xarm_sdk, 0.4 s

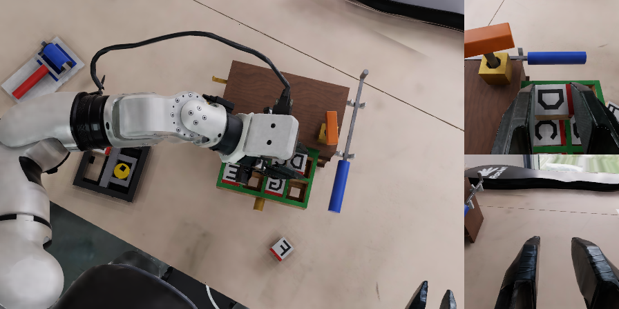R 235 -267 140, 96 17 -20, 17 -99 0, 28. L 298 -40 137, 23 -82 -52, -96 -28 3, 27. Camera 146 -27 832, 17 10 -98, 50 -87 0
right.set_servo_cartesian([234.6, -267.1, 140.0, 179.9, -78.3, 10.0])
right.set_gripper_position(287)
left.set_servo_cartesian([298.2, -39.8, 136.8, 177.0, -58.5, -71.3])
left.set_gripper_position(282)

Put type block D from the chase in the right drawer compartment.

right.set_servo_cartesian([234.8, -267.0, 140.2, 179.8, -78.3, 10.1])
right.set_gripper_position(289)
left.set_servo_cartesian([303.9, -49.9, 137.2, 179.7, -60.0, -73.9])
left.set_gripper_position(0)
